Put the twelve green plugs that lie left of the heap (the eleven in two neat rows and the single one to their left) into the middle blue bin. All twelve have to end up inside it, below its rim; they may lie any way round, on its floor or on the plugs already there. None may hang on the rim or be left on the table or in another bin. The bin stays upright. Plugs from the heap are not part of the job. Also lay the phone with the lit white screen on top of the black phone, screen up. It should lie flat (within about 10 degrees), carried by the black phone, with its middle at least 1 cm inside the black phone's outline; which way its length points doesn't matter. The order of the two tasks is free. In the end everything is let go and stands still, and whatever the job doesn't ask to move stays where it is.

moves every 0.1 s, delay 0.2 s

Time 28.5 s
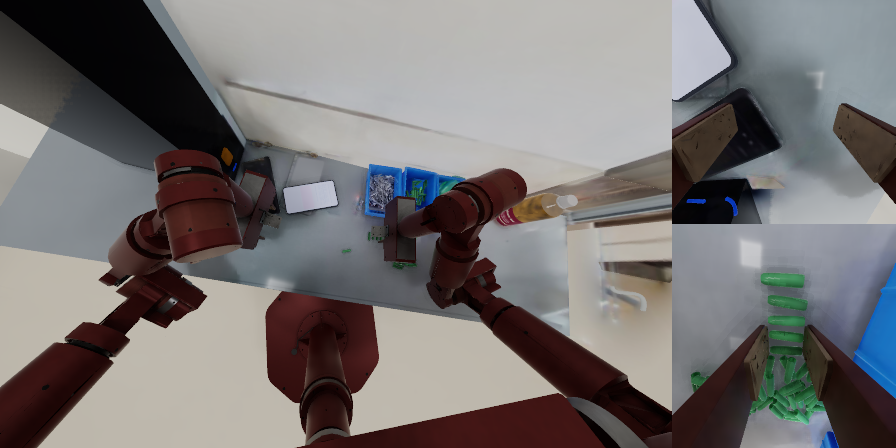C579 R543633270500600499507501600024e574614235 L462625277500600500473500404074e415596247 E492580

R500500500500500500495
R500500500500500500495
R500496500500500500495
R500493500500500500506
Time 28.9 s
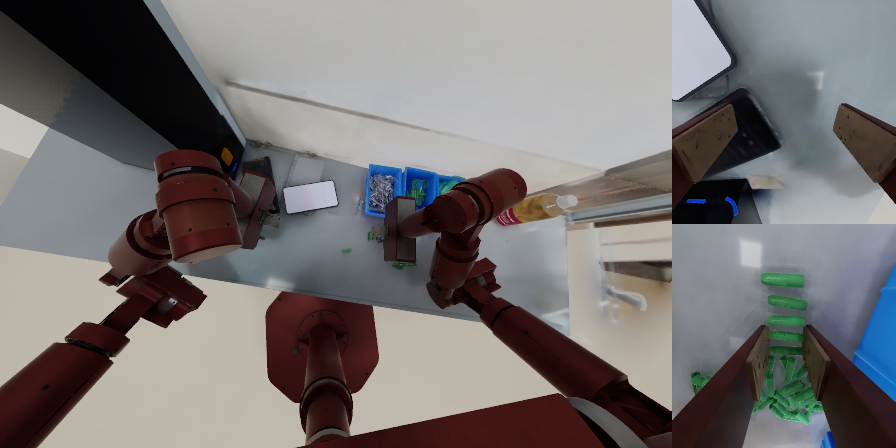C579 R543633270500600499507501600023e573614235 L462625277500600500473500404074e415596247 E492580

R501487501501507500500
R502482502501514501500
R503481504502526502500e479493498
R505483505503536501500e476493493
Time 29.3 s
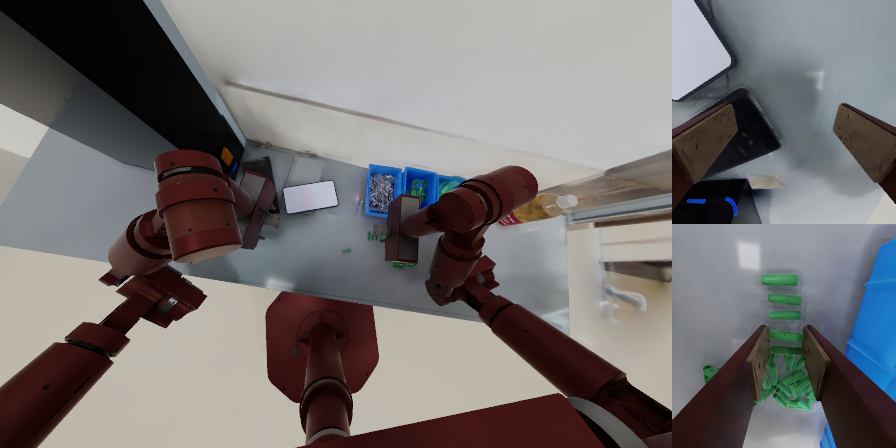C579 R543629270500600500515500599023e571612236 L462625277500600500473500404074e415596247 E492580

R507484506503541502500
R508484508503544503500
R516488516504544504500
R524491523504543504500
